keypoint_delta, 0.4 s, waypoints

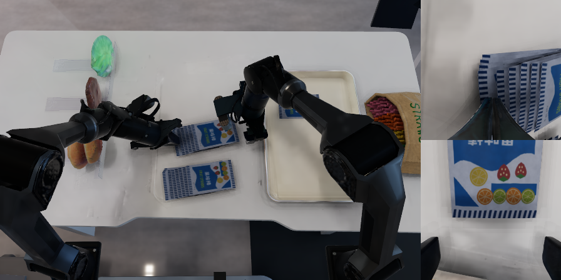R 78 817 362, -8 100 -5, -21 3 98, 85. L -103 838 328, 56 82 12, 80 -57 16, 0. Camera 857, -1 93 36, 100 1 0

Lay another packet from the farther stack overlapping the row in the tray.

R483516497496501497494499505 L502501499497503497496503497
